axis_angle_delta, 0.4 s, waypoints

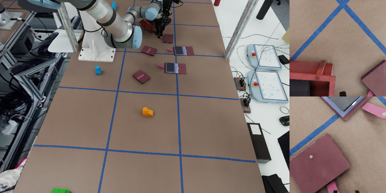R 471 161 39, 15 -1 -99, -64 -77 -9, 31. L 490 285 107, -16 -16 -97, 68 -73 1, 0. Camera 407 -1153 1001, -2 59 -81, 100 6 1

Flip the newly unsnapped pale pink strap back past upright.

right position: -0.7 0.1 -0.6; rotation: 0.21 -0.24 -0.95 3.3; gripper: 3.1
left position: -0.8 0.3 0.0; rotation: 0.72 -0.70 0.01 0.8; gripper: 0.0
